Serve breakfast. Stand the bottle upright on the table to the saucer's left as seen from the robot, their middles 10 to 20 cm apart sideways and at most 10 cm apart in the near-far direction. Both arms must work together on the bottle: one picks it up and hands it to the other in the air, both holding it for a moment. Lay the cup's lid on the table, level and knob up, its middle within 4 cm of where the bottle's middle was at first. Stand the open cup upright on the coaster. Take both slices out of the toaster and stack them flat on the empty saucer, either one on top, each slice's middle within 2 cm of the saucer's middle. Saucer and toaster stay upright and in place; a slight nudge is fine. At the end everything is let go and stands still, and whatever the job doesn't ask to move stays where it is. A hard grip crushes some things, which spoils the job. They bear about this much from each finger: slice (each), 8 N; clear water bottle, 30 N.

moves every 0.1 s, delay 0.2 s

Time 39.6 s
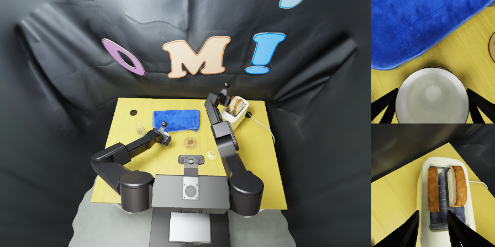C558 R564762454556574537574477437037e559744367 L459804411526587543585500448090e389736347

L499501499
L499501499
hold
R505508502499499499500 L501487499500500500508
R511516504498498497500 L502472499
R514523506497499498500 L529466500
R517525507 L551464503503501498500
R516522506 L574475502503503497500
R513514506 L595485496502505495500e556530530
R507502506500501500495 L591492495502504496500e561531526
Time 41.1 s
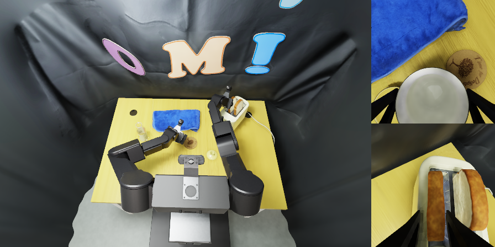C558 R571773458557573538575474439037e559744368 L483796411520588543587505451091e406742357

R498497501 L506494498
R498496501 L504494499
R499497501 L504494499
R499496501 L503495499
R499497501 L502497499
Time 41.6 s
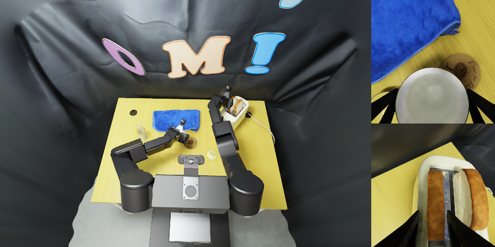C558 R571773458557573538575474439037e559744368 L488795410523587543586503448091e408743358

R499498501 L501498500
L501498501
hold
R503500502 L511499501
R506499503498501500500 L522500500501499499500
R505501502498501501495 L538506499
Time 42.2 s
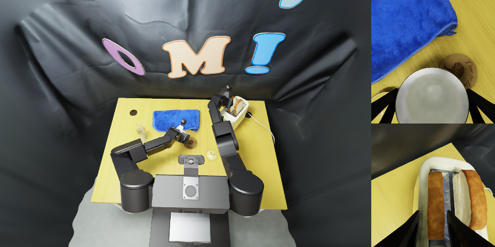C558 R571772458557573539575474439037e559744368 L488795409523588542586502449091e411744358

R503498502499500500495 L546512499500501498500
R501496502500500500495 L532524499
R501497502500501500495 L514531500
R501497502500501501495 L499533499498498503500
R500497502500500501495 L495527500498498503500
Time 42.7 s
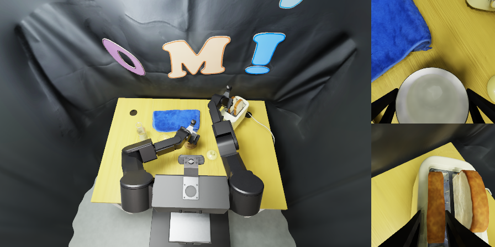C558 R572773458557573537575472439029e559743368 L506797409529585544585498448091e421748361

R501497501501500500495 L500514500
R500499500500500500495 L502508498e505507496
R500500500500500500495 L502507498
R500500500500500500495 L502508498
R500500500500500500495 L501506500
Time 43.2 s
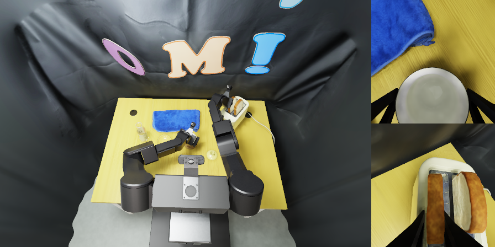C558 R572773459557573537574472439020e559742369 L504803409526586544586500448091e422751359

R500500500500500500495 L500505500
R500500500500500500495 L500504500
R500500500500500500495 L500503499
L500502500
L500502499
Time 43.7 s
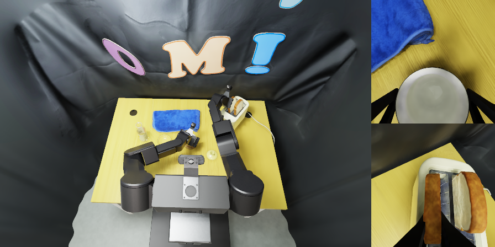C558 R572773459557573537574472439012e559742369 L504804409526586543586500449091e423752359

L500502499
hold
hold
hold
L500502499
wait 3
R497487503 L499501500500500500514
R495474505 L499501500500500500509
R491455510 L495488493500500500506
R487443513503499499500 L493472488
R475456504504490494500 L483456479504502498500
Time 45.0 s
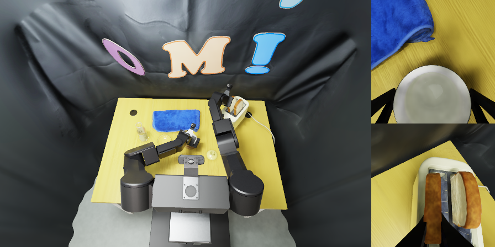C558 R570767459556576534574472439011e560741369 L503805408524588542587500451099e420752358

R464475492504481489500 L466450474506502498500
R456504479504476487500 L448453472507501497500
R460526471501475485500 L444457471509501495500
R461525470502475485500 L441462468508501495500e434482451
R459513474504475486500 L440463467507501495500e436477445
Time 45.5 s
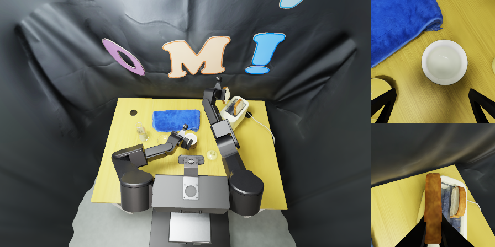C558 R553755456554564554584461462011e561745366 L486787396527583548587500450099e402745349

R456509475504474486500 L440462469509500494500
R456511473503474486500e506526473 L438462470508500496500
R458518470502475486500e506526472 L434467473508500497500
R457522469501476488500 L434469478510501496500
R457519470501475486500 L428477480509501498500
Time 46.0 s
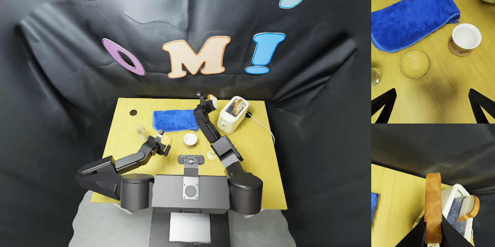C558 R532760446539548579580440497011e566758355 L456774384535573558587498451099e374726324

R459515472502475486500 L425480484510501499500
R458516471502474486500 L428485489508500500500
R457520469501475486500 L426493492506498502500
R458520469501475486500e507504492 L445495495505498501500
R457520469501475485500 L457500493501498503500
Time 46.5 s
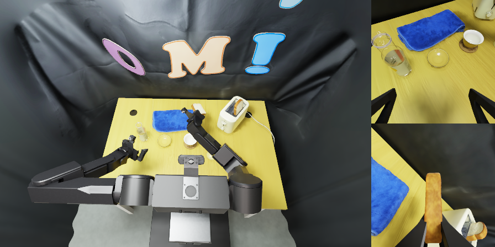C558 R510765435511538592557422526011e570762350 L425763378545556569584498447099e361689305

R459520468501476486500 L479499496
R458520469502475486500 L490499498
R459517471502475486500 L496498499
R459515473502475485500 L498497499
R460508476504475486500 L497497499
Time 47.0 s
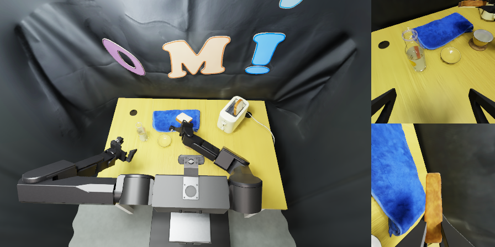C558 R488776421478539590519412543011e571760351 L415764377543556571585500448099e362678304

R459509476504475486500 L498497499
R456521472503477487500 L498497499
R454530471502479487500 L499498500
R460540475500487492500
R471541483500495497500 L501498500
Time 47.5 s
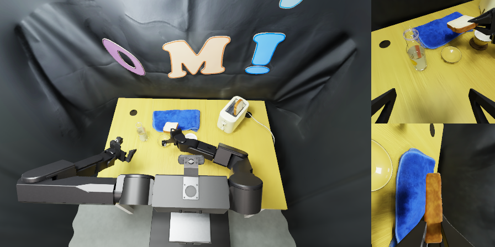C558 R467784409452543577480410538011e568755357 L414764376542557570586500448099e362677304

R489542490498500497500
R497542489497500497500
R499528490497500498500
R499514492
R495505492
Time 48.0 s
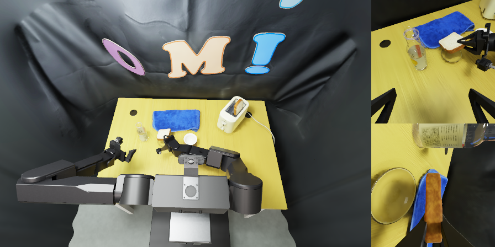C558 R461796407451543576476410536011e559757357 L414764376542557570586500448099e362677304

R495504492
R495505492
R495505492
R496505492
R498505494
R500503498
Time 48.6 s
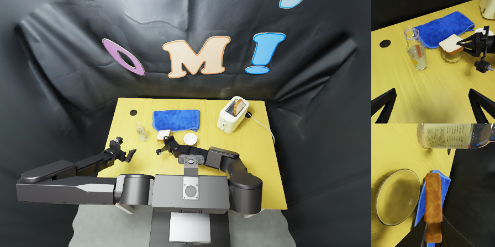C558 R460796406450544575476410536011e559758356 L414764376542557570586500448099e362677304

hold
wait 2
R500505500
R500509500
R501512499
R500512498
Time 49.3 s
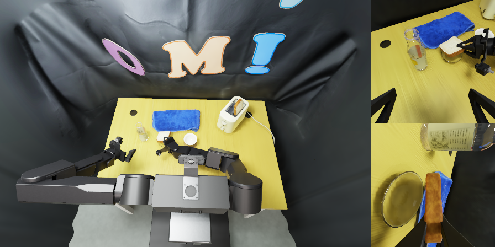C558 R460798406451544575476410537011e558759356 L414764376542557570586501448099e362677304

R500507499500500500520
R499502500500500500520
R500500500501500500512
hold
hold
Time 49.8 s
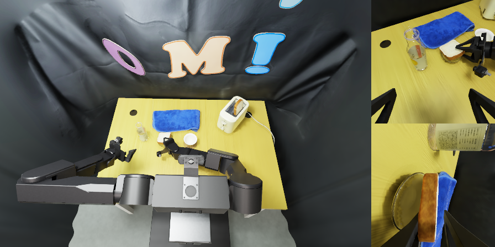C558 R460801405451544575476410537030e558760354 L414764376542557570586501448099e362677304

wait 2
R506502491
R511504483
R513504476
R519506477
R518491482
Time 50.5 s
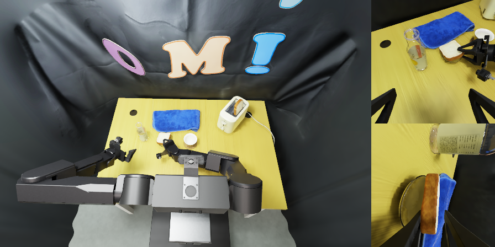C558 R461802400450544575476410537030e560761353 L414764376542557570586501448099e362677304

R513476484
R508449488
R507432493
R517426509503508509507
R530427526504517514507
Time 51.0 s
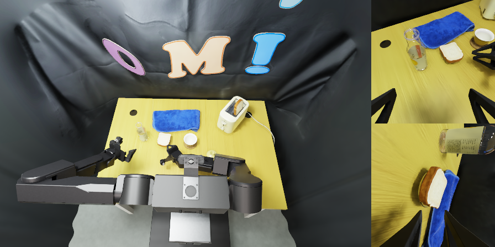C558 R467795388452549573472413540030e568762349 L414764376542557570586501448099e362677304

R541458528500522515500
R545477530500524515500e518513477
R546492526497525514500
R547495525496526514500
R548489530498526514500
